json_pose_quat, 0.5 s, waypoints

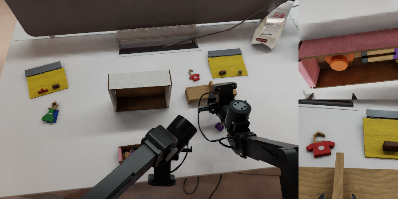R 565 -269 54, 94 6 -34, 7 -100 0, 22. L 361 -42 75, 30 -2 -95, 11 99 2, 30. Camera 155 7 756, 50 -3 -87, -8 -100 0
{"right": {"position": [0.565, -0.269, 0.054], "rotation": [0.019, -0.818, -0.028, -0.575], "gripper": 0.022}, "left": {"position": [0.361, -0.042, 0.075], "rotation": [0.154, 0.057, 0.986, 0.000], "gripper": 0.030}}

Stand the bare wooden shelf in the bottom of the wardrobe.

{"right": {"position": [0.565, -0.269, 0.053], "rotation": [0.019, -0.819, -0.028, -0.573], "gripper": 0.000}, "left": {"position": [0.361, -0.042, 0.074], "rotation": [0.153, 0.057, 0.987, 0.001], "gripper": 0.029}}
